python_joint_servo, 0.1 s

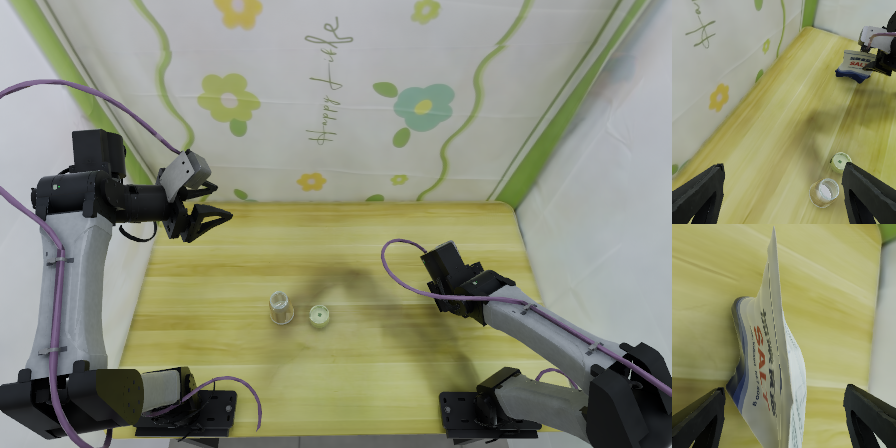R joints 30 68 36 -37 34 3, 252 -272 110, 54 -33 -77, 20 -85 50, 67. L joints 10 75 89 -75 54 54, 279 220 362, 42 -74 -52, -86 -50 2, 66. Camera -128 24 908, 56 -2 -83, 0 -100 2
right.servo_j([0.528, 1.181, 0.627, -0.646, 0.589, 0.056])
right.gripper.move(0.067)
left.servo_j([0.175, 1.308, 1.548, -1.304, 0.939, 0.941])
left.gripper.move(0.066)

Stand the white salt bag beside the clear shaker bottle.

right.servo_j([0.505, 1.206, 0.596, -0.558, 0.546, 0.015])
right.gripper.move(0.068)
